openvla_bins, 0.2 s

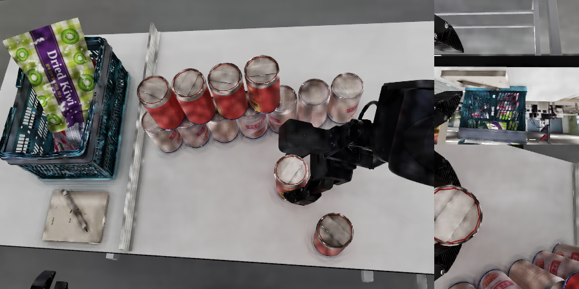R 151 67 815, -38 32 87, 8 -93 37, 65. L -350 295 855, 12 -77 63, -13 -64 -76, 54. Camera 866, -16 -38 -91

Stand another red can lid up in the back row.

128 128 128 128 128 128 205 128 128 128 128 128 128 141
